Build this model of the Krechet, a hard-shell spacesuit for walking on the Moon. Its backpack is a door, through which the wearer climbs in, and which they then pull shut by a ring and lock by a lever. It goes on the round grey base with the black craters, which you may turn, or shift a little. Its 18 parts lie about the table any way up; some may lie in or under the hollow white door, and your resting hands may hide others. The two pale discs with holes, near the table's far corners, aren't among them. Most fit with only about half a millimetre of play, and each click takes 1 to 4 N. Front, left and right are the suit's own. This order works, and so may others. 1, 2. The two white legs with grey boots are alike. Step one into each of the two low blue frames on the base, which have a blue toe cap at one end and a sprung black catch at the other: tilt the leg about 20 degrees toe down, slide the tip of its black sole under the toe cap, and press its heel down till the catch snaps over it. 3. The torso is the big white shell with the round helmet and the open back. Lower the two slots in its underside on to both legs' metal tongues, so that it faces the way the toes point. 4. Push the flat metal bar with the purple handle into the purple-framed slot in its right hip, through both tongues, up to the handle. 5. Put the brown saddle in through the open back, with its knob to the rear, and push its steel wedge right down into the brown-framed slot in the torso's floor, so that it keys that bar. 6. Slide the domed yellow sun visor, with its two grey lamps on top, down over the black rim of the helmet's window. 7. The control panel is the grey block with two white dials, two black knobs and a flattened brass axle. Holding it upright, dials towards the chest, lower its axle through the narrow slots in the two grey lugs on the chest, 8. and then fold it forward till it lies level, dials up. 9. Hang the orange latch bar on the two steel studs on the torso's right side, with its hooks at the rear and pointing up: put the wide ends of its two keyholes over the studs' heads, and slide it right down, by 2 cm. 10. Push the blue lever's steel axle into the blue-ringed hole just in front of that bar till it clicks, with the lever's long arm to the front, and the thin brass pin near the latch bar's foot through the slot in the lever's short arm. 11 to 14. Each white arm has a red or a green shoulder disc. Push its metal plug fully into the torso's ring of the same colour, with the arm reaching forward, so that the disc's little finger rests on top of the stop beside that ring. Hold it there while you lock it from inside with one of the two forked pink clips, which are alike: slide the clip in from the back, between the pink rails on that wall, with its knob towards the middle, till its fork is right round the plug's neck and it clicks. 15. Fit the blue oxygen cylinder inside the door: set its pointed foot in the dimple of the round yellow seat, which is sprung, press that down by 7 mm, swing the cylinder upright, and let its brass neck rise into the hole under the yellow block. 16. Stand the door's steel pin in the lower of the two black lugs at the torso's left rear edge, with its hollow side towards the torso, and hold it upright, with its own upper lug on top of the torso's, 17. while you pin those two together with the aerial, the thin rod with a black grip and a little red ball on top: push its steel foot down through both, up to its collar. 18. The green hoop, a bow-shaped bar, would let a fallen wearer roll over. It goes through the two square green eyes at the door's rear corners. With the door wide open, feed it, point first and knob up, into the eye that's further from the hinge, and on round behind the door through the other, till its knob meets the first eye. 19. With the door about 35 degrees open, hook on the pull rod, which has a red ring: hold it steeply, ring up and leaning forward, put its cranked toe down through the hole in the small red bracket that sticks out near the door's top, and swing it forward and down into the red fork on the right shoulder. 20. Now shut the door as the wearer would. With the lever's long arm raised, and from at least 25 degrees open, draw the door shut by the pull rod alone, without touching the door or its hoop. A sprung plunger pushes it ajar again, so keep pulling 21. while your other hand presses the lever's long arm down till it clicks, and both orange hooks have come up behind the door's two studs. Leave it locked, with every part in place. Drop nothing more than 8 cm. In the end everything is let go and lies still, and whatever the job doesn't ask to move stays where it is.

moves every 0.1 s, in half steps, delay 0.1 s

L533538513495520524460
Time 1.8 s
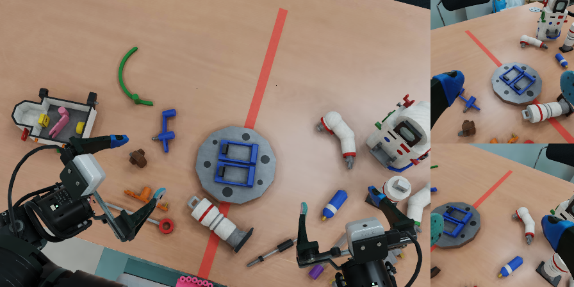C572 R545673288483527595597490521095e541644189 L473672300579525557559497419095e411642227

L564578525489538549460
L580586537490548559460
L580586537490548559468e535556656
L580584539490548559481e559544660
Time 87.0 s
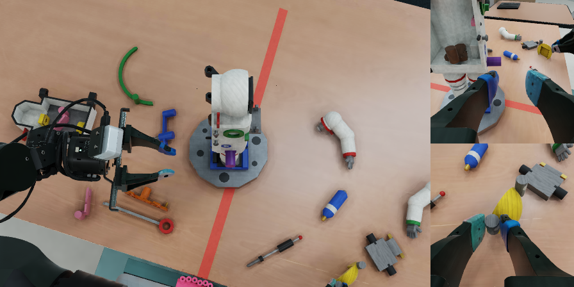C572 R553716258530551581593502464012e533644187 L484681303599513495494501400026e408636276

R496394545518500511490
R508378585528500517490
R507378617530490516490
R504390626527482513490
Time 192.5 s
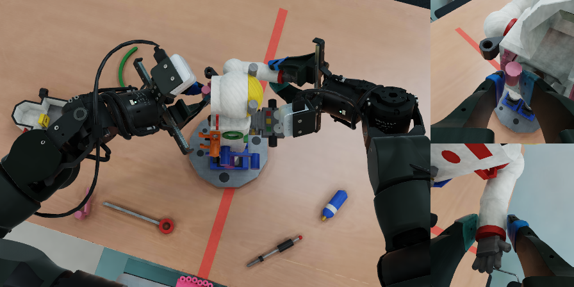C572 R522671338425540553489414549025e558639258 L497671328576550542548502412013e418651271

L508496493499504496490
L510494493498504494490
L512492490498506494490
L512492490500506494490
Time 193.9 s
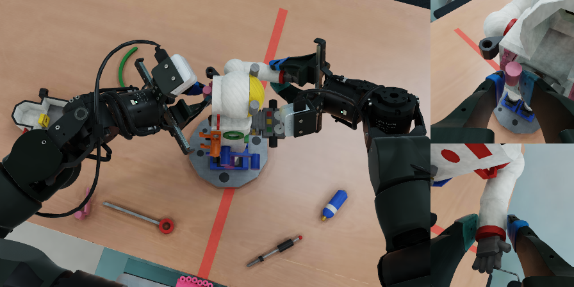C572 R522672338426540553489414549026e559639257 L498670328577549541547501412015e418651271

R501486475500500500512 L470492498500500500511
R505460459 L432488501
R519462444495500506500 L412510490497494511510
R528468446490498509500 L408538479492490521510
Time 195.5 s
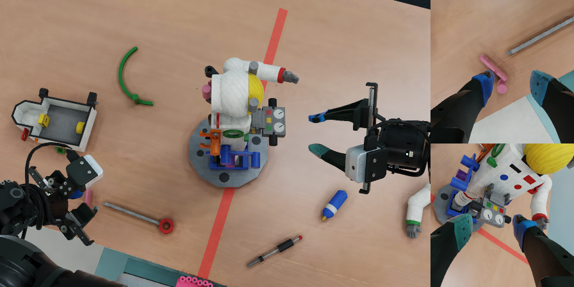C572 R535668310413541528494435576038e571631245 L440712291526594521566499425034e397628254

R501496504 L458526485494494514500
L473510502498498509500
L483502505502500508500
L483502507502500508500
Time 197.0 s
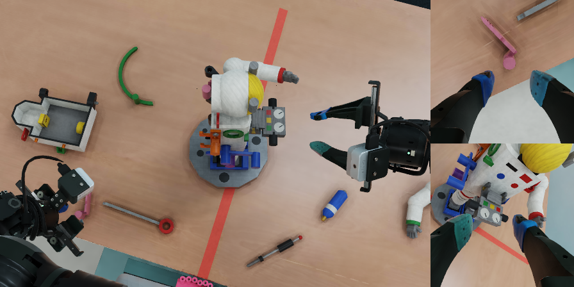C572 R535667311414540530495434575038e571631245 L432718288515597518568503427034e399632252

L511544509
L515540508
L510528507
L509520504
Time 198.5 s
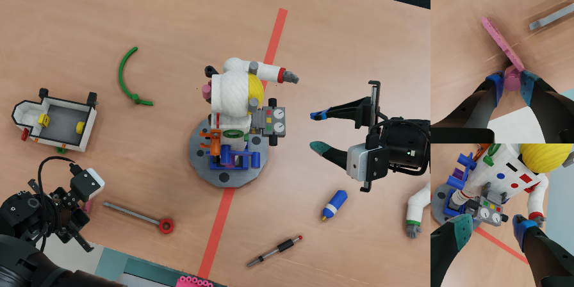C572 R536667311414540530495434575038e571630244 L434727291513597519568505427013e402639251

hold
R468452491521484486507 L504466499499498498490
R439404483543468471507 L506432500
R407390475562452461500 L519400536514506492490
R400412471567448458500 L532388568527510484490
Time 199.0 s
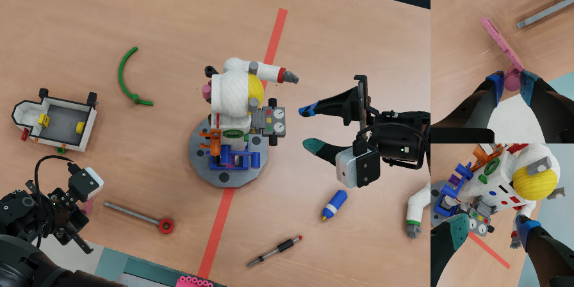C572 R529657309416548527476424560044e573626243 L436719290516597519569503428013e400634252

R394434466567446458500 L537386583541518482490
R397440470569448457500 L533388590552524485490
R397450470569448457500 L537388583558530485490
R392458467569446457500 L541386577562532484490
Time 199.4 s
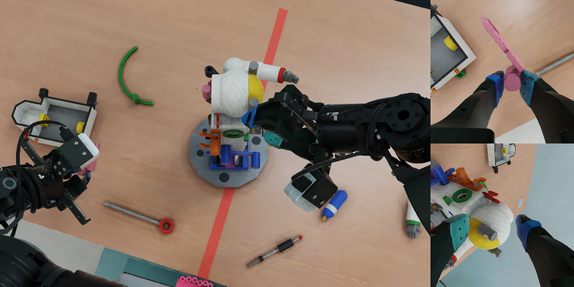C572 R510645304426562525438422508045e574621245 L443697307531584544561517423013e396621256

R394478466566448456500 L548388559566536485490e496502457
R396494464566448456500 L551386547570534482490e498526442
R425516472545462468500 L555390532569532480490
R455532480524476483500 L559390524573534481490
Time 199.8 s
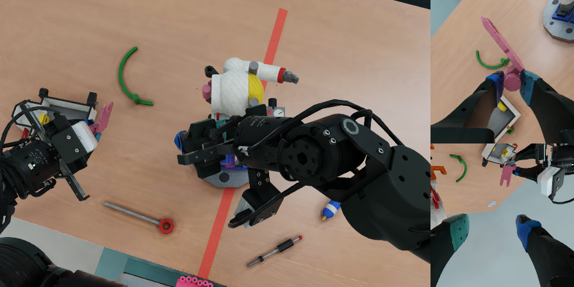C572 R491641299436570532425453454045e569618256 L453675318554552566546548425013e395619252

R483526492508492493500 L562404505575534484490
R492510494 L563418488575534486490
R496502495 L565438473571540500490e506528513
R497502497 L567448464568542513490e507530510
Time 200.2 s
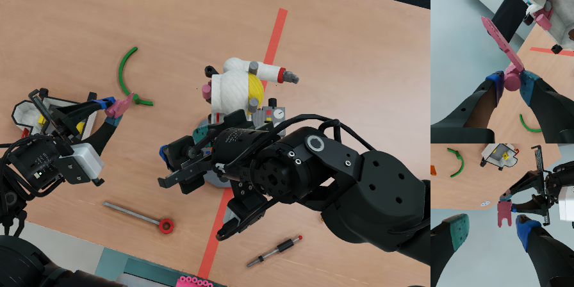C572 R488644299439571534425461447045e568618259 L466656317575509566535578449013e395621253

R497502497 L553474466544540535490
L542498467520540555490
L530514468503534551490
L517524472494522537490
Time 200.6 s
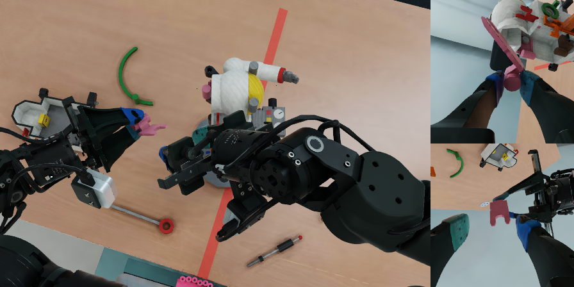C572 R488645298439571534425461446045e568618259 L476653311588517545500594465013e395619257

L506518486495510520490
L505500496500504506490
L502496501
hold
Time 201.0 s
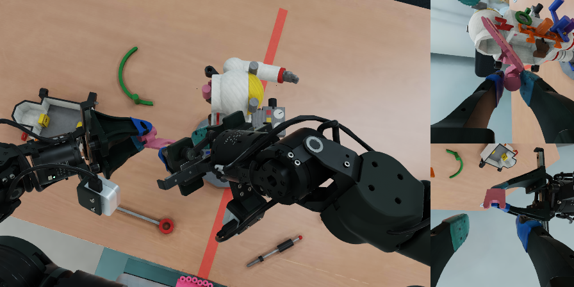C572 R487645298438571534425461446045e567618259 L477656308588529538486592463013e395616258

hold
hold
R490514507499500498500
R477530515499498496500
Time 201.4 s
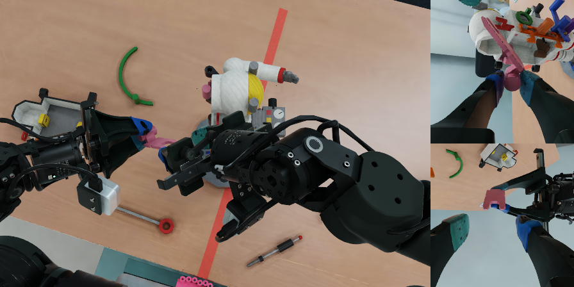C572 R486645298438571533426461445045e566619261 L477656308588529538486592463013e395616258

R475536516
R478532517
R484522511
R492516507
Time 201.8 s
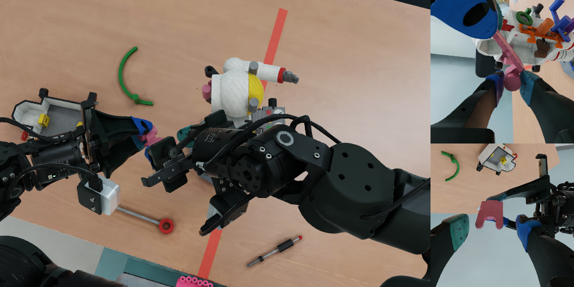C572 R482650300438572532426461445045e563621264 L477656308588529538485592463013e395616258

R500508506499502498460
R501504504499502498460
R501502504499502498469
R501500502500500500475
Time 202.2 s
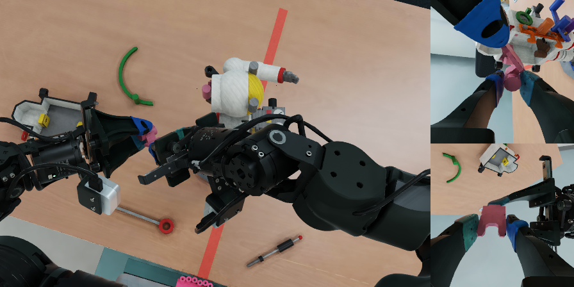C572 R481652301440573533425462446025e562621265 L477656308588529538485592463013e395616258

R501500502500500500475
R501500502500500500475
hold
hold
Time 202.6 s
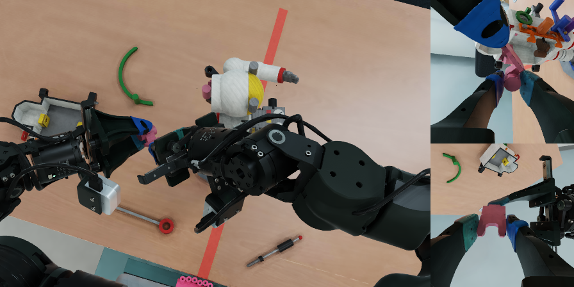C572 R481652301439573532425462446025e562621265 L477656308588529538485592463013e395616258

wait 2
L500500500500500500514
L500502500500500500514
L474492489500500500512
L448482478
L452486479504490478500
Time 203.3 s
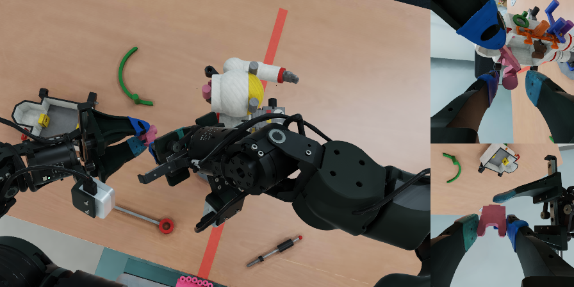C572 R481652301439573532425462446025e562621265 L475655306588530536484592463025e395619253

L474496476511490459500
L494516473512488442500e526564459
L507520475515486431500e545602460
L513518480512488442520
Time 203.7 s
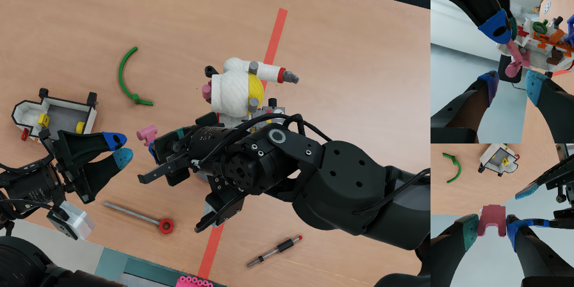C572 R481652301439573532425462446025e562621265 L471654300589490544523594474026e399629239

L511514488509492458520
R514484483474508518490 L505506496505494480512
R528468467447516534490 L501506502500496494500e525526478
R530474481438524543490 Le522518477
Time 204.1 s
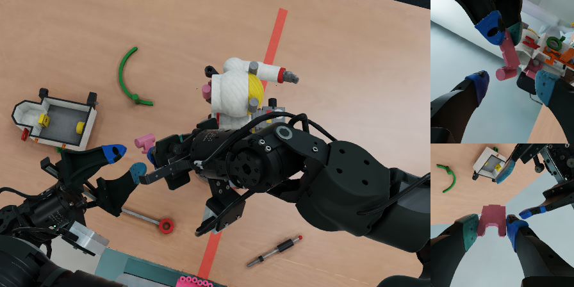C572 R482651298434572523428449454025e563623263 L472656298585474546540589478045e405640236

R516490489434524546490
R510506499428524546490
R509510508428524546490
R511510524447520534490
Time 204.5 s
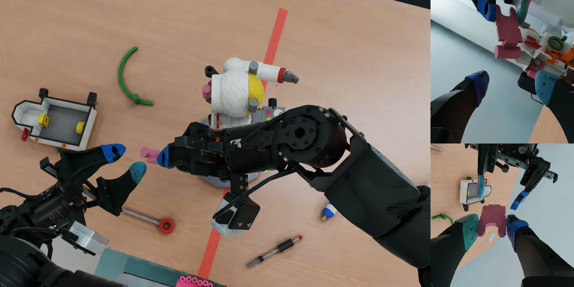C572 R484648294415553503447415498025e566629256 L472655298584473546540589478045e408642233

R512510534466514520490 Le515510487
R507502525484508511490 Le515510487
R503500512495504506490
hold
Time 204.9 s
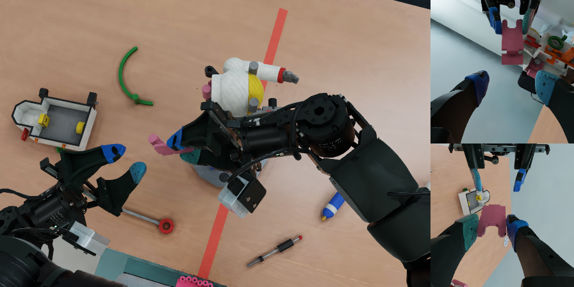C572 R486650299409542500459411521025e564633255 L472656298584473547541589478045e409643232

hold
R500496500
R500496500
hold
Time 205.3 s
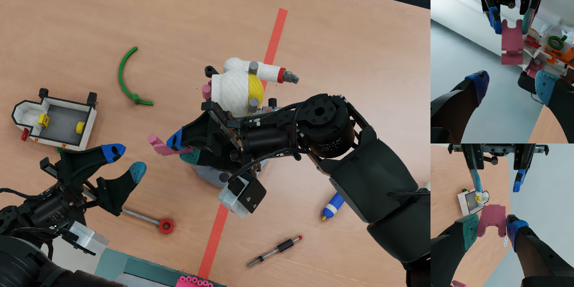C572 R486650299409542500459411521025e564634255 L472656298584473547541589478045e409643232

hold
hold
L517496509
L536490517
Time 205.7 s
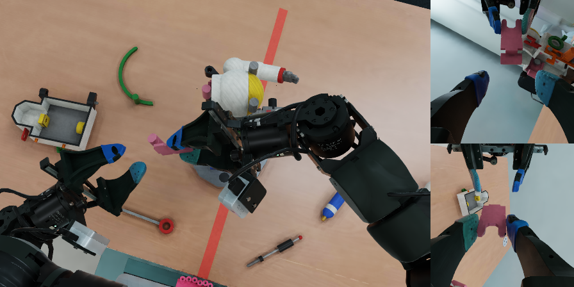C572 R486650299409541501460411521025e564634255 L472656299584473547540589478045e409644232

L541484519
L539482518
L527488513
L519490507
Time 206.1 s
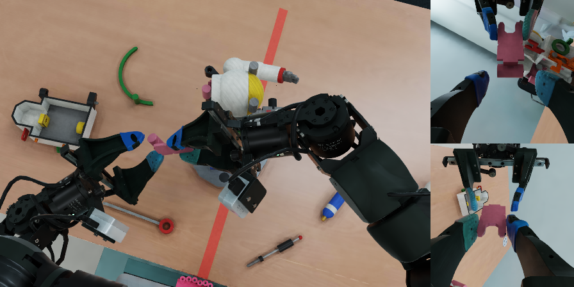C572 R486650299409541501460411521025e564634255 L479654303584473547540589479045e411647235

L509496502499500498460
L504496499499500498460
L502498499499500498469
L502498499499500498476
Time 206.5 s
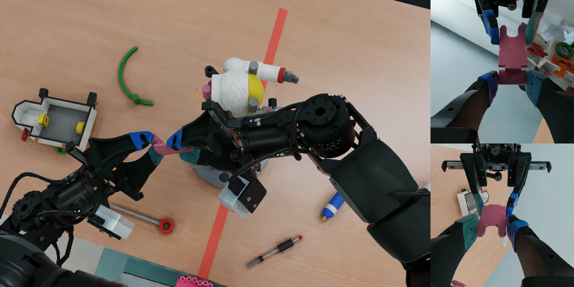C572 R486650299409541501460411521025e564634255 L480653303584473547541589479025e412648235

L502498499499500498476
L502498499500500500476
hold
hold
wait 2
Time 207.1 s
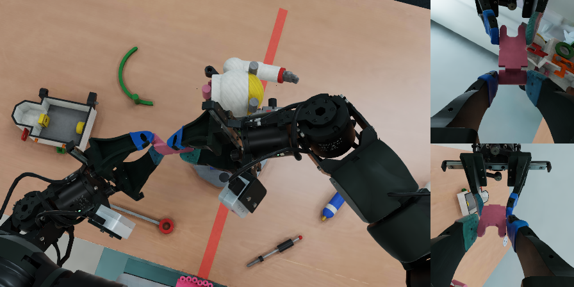C572 R486650299409541501460411521025e564634255 L480653303584473547541589479025e412648235

R500500500500500500514
R500500500500500500514
R527488500500500500512
R556476500
R580496502495520504508
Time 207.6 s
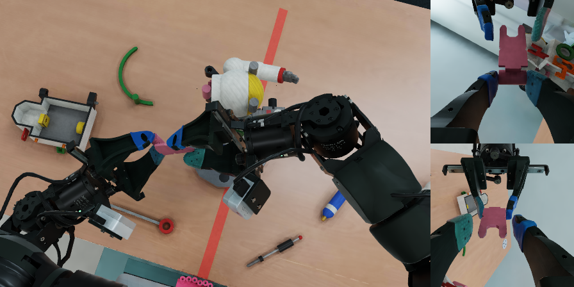C572 R488649297408540499460411521038e566633253 L481653303584472547541589479025e412648235

R582520501488536510508
R593560489476554517505
R599578483471568523500
R609590481467574522500
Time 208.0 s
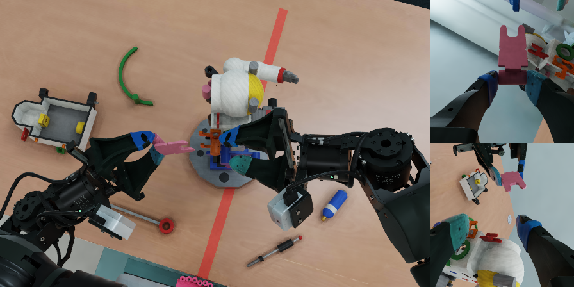C572 R506653298408531523479410539045e572631238 L481653303584472547541589479025e412648235

R606588477467572522500
R608588479467574522500
R613592479465574523500
R612592478466572525500
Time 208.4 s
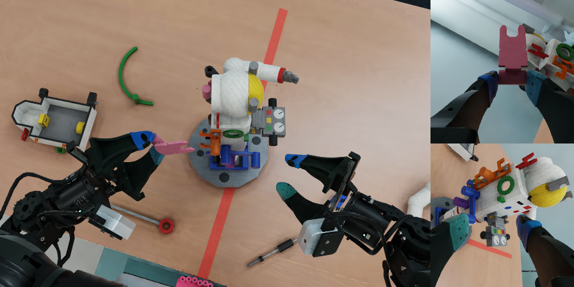C572 R526668295425523562522421557045e574628220 L481653303584472547541589479025e412648235

R610594476465572523500
R609596472465572523500
R607594473467572524500
R605594473467572524500
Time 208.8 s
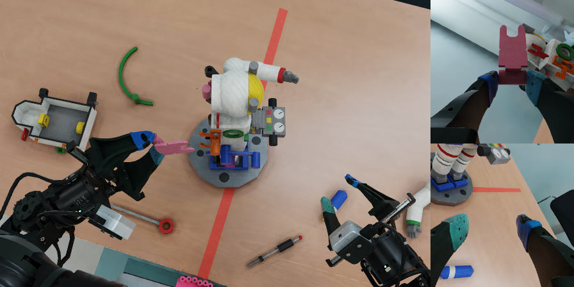C572 R549685293460528587565441548045e573628215 L481653303584472547541589479025e412648235

R605592473467570524500
R608586477468570526500
R606584479470572525500
R604584478470572525500
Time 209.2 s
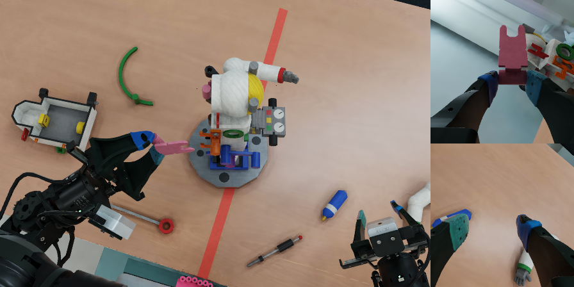C572 R572702288501545589592465517045e570634214 L481653303584472547541589479025e412648235

R604584478470572525500
R583562486478554519500e475542514
R562538497487538512500e480534516
R530520497493520506500
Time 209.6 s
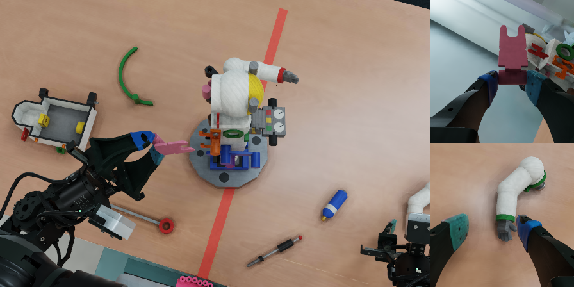C572 R590717283529563572596480480045e566641216 L481653303584472547541589479025e412648235

R511506501498506501500
R499498504
R499500504
R499500504
R499500504
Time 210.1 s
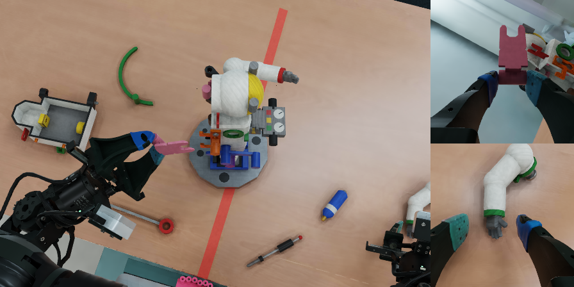C572 R592719283532565569595480475045e565643217 L481653303584472547541589479025e412648235

hold
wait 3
R505512515
R508524529501500502500
R512528534
